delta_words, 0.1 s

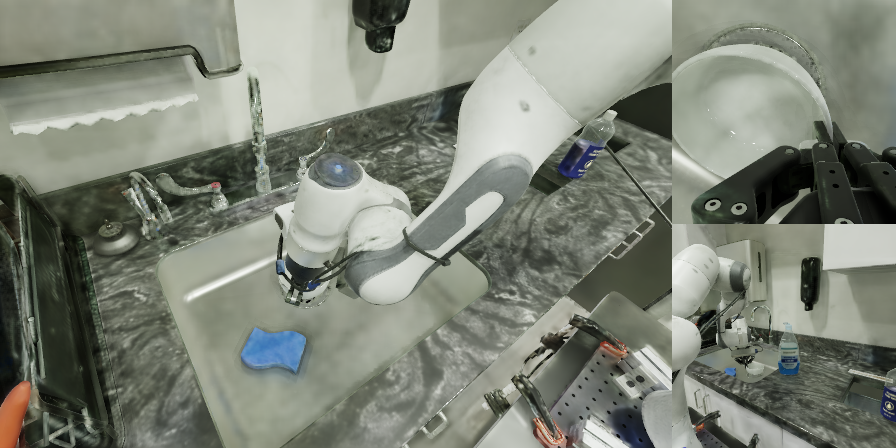R -39 588 381, -17 98 10, -21 6 -98, 6. Camera 492, 5 70 71, 100 -8 0

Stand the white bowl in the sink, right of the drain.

R right 11 up 22 near 4 tipnear 1 tipright 1 close 6
